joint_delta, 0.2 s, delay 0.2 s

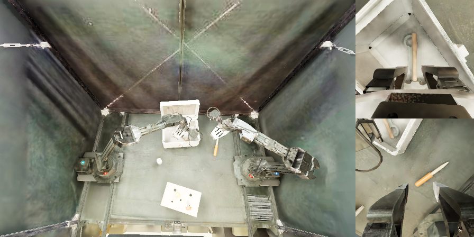R joints -35 -21 22 -1 72 16, 177 -216 244, 17 21 -96, 64 -77 -6, 37. L joints 26 38 -28 -6 75 59, 224 -22 94, -5 -10 -99, -85 53 -1, 26. Camera -175 8 1137, 44 0 -90, 2 -100 1

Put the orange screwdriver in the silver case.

R500513553496474591507 L501482417499595482501
